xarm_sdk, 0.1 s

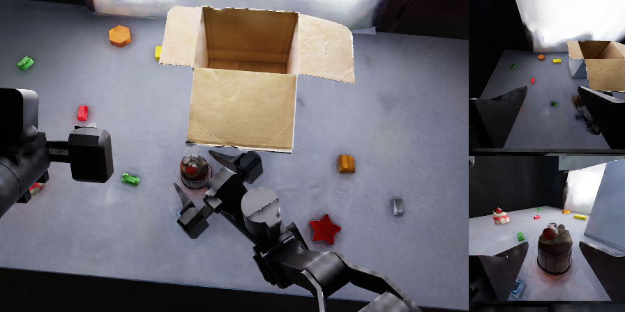R 389 92 46, 62 76 -21, 77 -63 -1, 85. L 355 252 276, 76 1 -66, 1 -100 -1, 86. Camera 148 -1 747, 37 3 -93, 9 -100 0
right.set_servo_cartesian([388.5, 91.8, 46.4, -177.3, -77.8, 48.1])
right.set_gripper_position(841)
left.set_servo_cartesian([355.0, 251.6, 276.1, -179.2, -49.1, -0.2])
left.set_gripper_position(850)

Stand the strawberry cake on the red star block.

right.set_servo_cartesian([387.5, 89.7, 48.8, -175.2, -77.4, 45.9])
right.set_gripper_position(850)
left.set_servo_cartesian([355.1, 251.5, 276.3, -179.2, -49.2, -0.2])
